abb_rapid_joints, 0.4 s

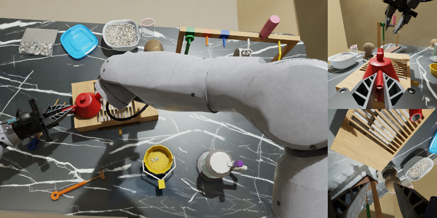R joints 23 -90 -38 -89 25 34 46, 470 54 191, 46 -4 -89, 61 74 28, 39. L joints -85 32 109 -71 -56 -28 -62, 387 275 116, 52 -84 -14, -85 -53 0, 9. Camera 164 3 854, 30 -3 -95, 3 -100 4
T_ROB_R: MoveAbsJ [22.8,-89.8,-37.8,-88.5,24.9,34.3,45.6], vmax, fine, tool0;
T_ROB_R: g_MoveTo 39.1;
T_ROB_L: MoveAbsJ [-85.1,32.1,109.0,-70.8,-55.5,-27.9,-62.4], vmax, fine, tool0;
T_ROB_L: g_MoveTo 9.0;

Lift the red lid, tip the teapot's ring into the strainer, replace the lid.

T_ROB_R: MoveAbsJ [16.8,-90.6,-30.4,-78.1,34.3,33.1,49.4], vmax, fine, tool0;
T_ROB_R: g_MoveTo 40.3;
T_ROB_L: g_MoveTo 0.0;
